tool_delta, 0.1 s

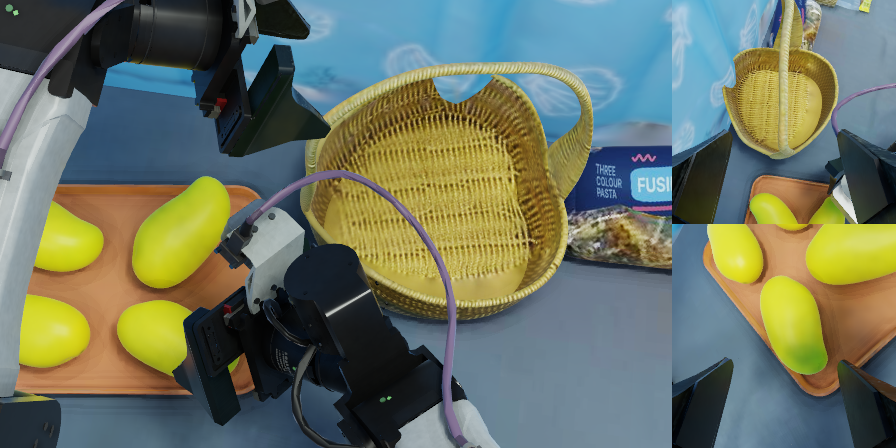R -101 953 228, -76 53 38, 63 41 66, 86. L -22 747 384, 89 43 11, 18 -13 -98, 86. Camera 1047, 0 94 33, 100 0 0

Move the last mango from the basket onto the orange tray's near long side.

R524485491504510494501 L498498500500500500501
